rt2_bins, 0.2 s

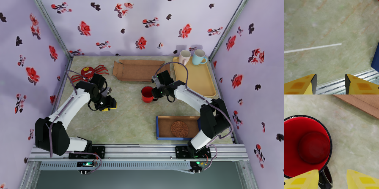R 347 -108 105, 44 26 -86, 49 -87 -1, 33. L 218 165 138, 2 -41 -91, 5 -91 41, 34. Camera -174 2 949, 51 -1 -86, -1 -100 1

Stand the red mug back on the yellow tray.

0 129 128 123 128 129 128 161 128 128 128 128 128 128 161
